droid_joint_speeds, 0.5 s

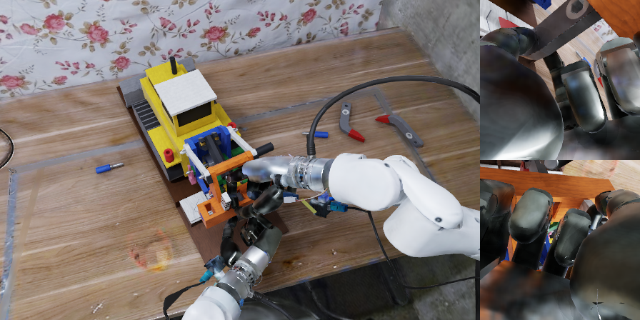R joints -42 -53 -34 -153 -13 -62 38, 397 3 225, -9 80 -59, -98 2 18, 0, tips 56 -150 234, 55 -157 234, 48 -134 149, 70 -130 139, 78 -143 115. L joints 85 2 22 -122 -153 -13 34, 440 -21 101, 97 4 -23, 5 -100 5, 10, tips -21 146 234, -23 164 234, -7 147 143, 14 148 139, 24 161 123. Camera 64 92 893, 54 -16 -83, -29 -96 0

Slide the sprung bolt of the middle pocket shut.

[0.00, 0.00, -0.01, 0.00, 0.00, -0.01, 0.00, 1.00, 0.000, 0.000, 0.000, 0.000, 0.000, 0.000, 0.000, 0.000, 0.000, 0.000, 0.000, 0.000, 0.000, 0.000, 0.000, -0.01, 0.01, -0.01, 0.03, -0.02, 0.05, -0.01, 1.00, 0.000, 0.000, 0.000, 0.000, 0.000, 0.000, 0.000, 0.000, 0.000, 0.000, 0.000, 0.000, 0.000, 0.000, 0.000]
